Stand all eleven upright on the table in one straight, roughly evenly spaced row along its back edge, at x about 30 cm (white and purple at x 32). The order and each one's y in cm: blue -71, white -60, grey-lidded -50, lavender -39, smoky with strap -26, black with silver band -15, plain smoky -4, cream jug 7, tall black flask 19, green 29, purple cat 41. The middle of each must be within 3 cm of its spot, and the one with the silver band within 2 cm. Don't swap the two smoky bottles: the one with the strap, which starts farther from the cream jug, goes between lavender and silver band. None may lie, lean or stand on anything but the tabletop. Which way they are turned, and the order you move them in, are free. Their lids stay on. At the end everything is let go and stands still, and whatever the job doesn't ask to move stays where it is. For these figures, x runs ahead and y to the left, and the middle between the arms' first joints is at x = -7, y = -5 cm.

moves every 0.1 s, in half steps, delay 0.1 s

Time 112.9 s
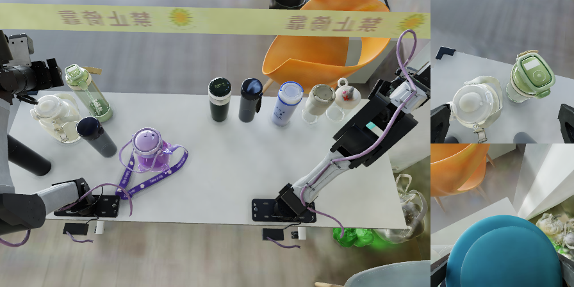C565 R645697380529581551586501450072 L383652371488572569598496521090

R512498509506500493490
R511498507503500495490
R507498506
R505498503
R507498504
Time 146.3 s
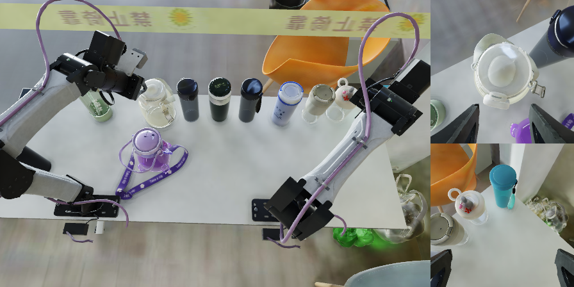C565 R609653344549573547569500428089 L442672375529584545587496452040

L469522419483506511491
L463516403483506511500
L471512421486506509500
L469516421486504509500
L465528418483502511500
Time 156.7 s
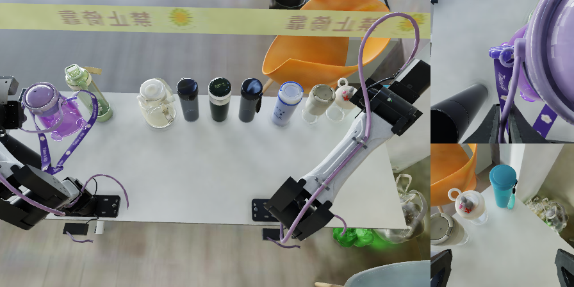C565 R609653344549573547569500428089 L367665344497591542600499509007

L429512516498450491495
L424516526499450494495
L443514524499462494495
L455520537501474496495
L463526553501484496495
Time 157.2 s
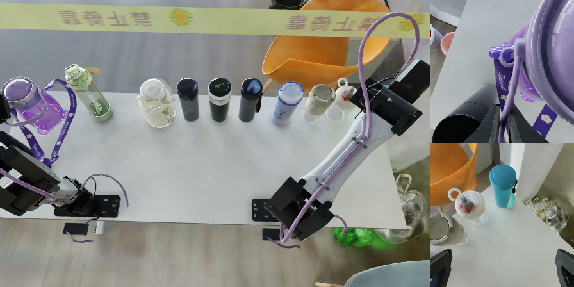C565 R609653344549573547569500428089 L354668347487591539593497537007

L462534569500488498495
L473526555500494498495
L484526560502502498495
L495524567502512500495
L502534582502520498495
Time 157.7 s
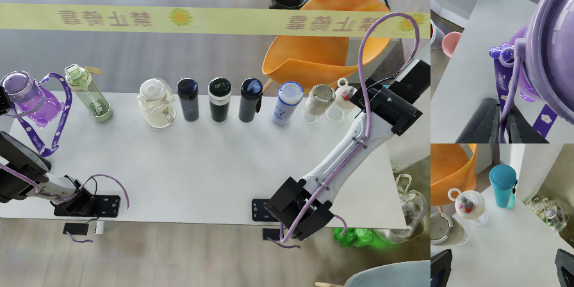C565 R609653344549573547569500428089 L348673357485591538591497542007

L503530566500516498495
L504534564500516498495
L505534569502520498495
L507540577502522498495
L506552579500522498495
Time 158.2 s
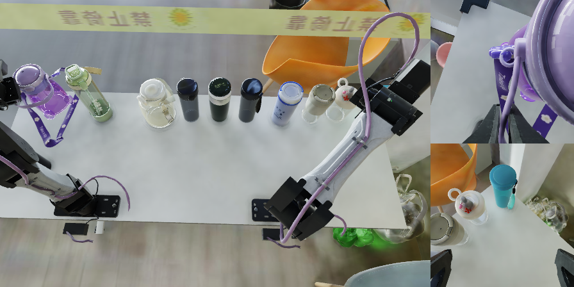C565 R609653344549573547569500428089 L348680370489591539595497532007

L510554574502522498495
L508544561502520498495
L508542545504514499495
L509542533502510498495
L513546525503508497495
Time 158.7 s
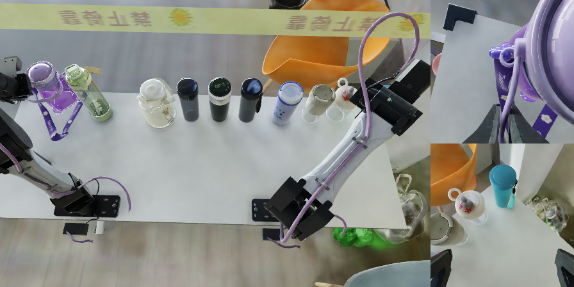C565 R609653344549573547569500428089 L347689381492591540597498525007

L517548516497506493495
L519550506495506493495
L518546502495506493495
L517544498495504493495
L517544498495504493495
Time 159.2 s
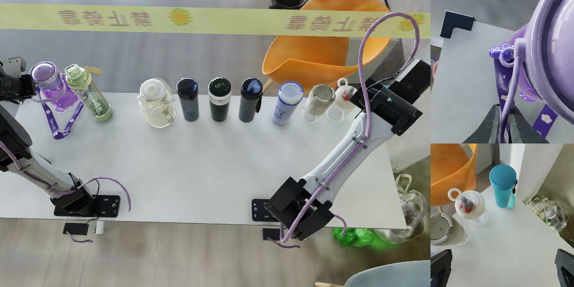C565 R609653344549573547569500428089 L347693384491590542597499523007

L517542498495504493495
L517542498495504493495
L517544498495504493495
L517540498495504493495
L517534498495504493495
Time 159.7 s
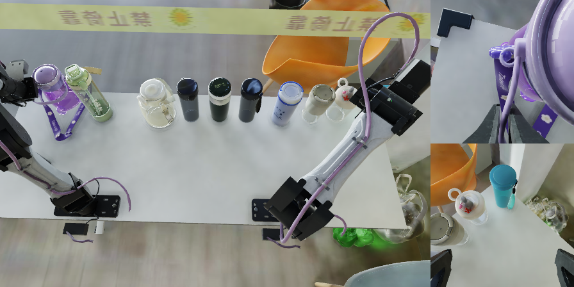C565 R609653344549573547569500428089 L346696384491590542597499523007

L517528498494504492495
L517526496494504492495
L519526496494504492495
L517524496495504493495
L515516495497504493495
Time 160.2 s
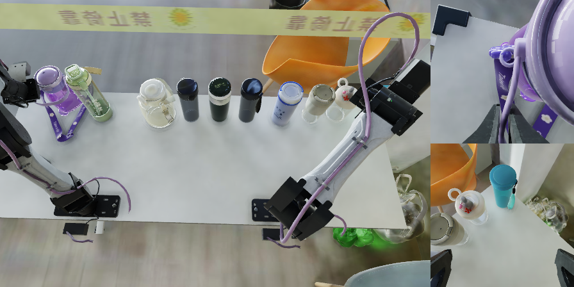C565 R609653344549573547569500428089 L348699384492591541597498523007

L509508498
L506500501
hold
hold
hold
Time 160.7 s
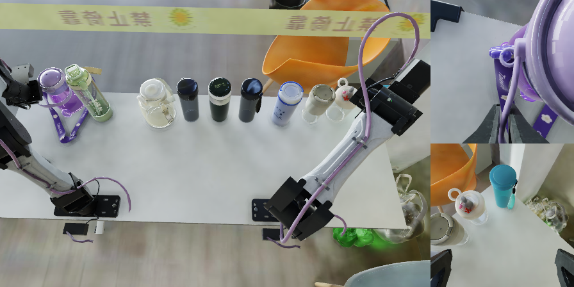C565 R609653344549573547569500428089 L349700384494591541598496522007

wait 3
L498504498
L498506498
L498506498498500500523
L498506498498498500523
L498506498498498500516
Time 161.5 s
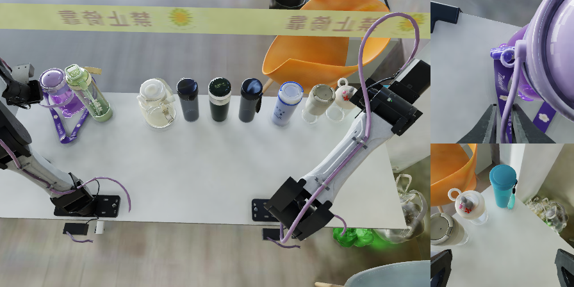C565 R609653344549573547569500428089 L349700385496591542598495521028

L497508493
L496510491496498501500
L496510491494498501500
L496488491494498501500
L498468491494498501500
L498428491496496501500
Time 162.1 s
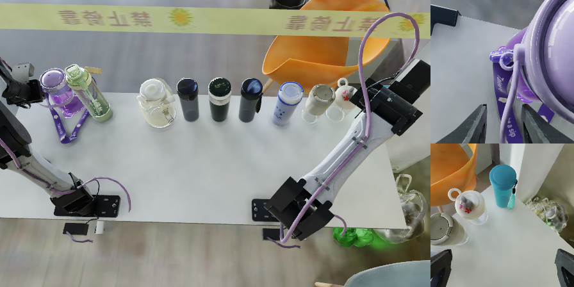C565 R609653344549573547569500428089 L349699385496591542598495520028

L496396491497492503500
L505382460498480502525
L517380428496466501525
L530390388494462499540
L530396369496460499538
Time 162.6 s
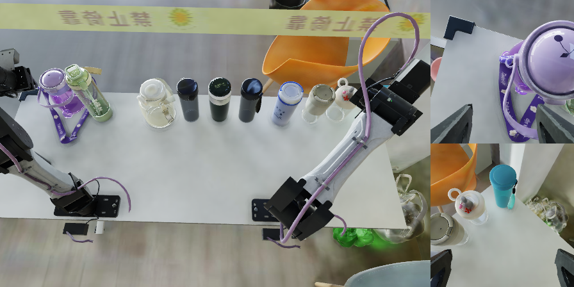C565 R609653344549573547569500428089 L350679380490590543595496530066

L527420375496462499524
L519444381494462499506
L517466389491462496500
L513486415489470495500
L513486415491470496500
